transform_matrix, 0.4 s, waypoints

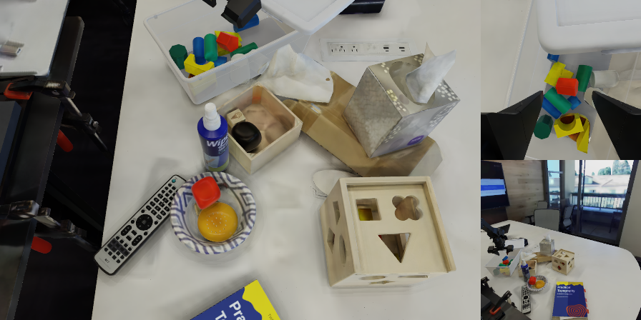R 402 318 126, 21 26 -94, 66 -75 -6, 63. Camera 395 -276 614, 3 45 -89, 100 -7 0
matrix: 0.720 0.662 0.209 0.402 0.612 -0.747 0.258 0.318 0.327 -0.058 -0.943 0.126; gripper: 0.063

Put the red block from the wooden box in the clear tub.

matrix: 0.738 0.660 0.143 0.395 0.637 -0.750 0.179 0.312 0.225 -0.041 -0.973 0.151; gripper: 0.062
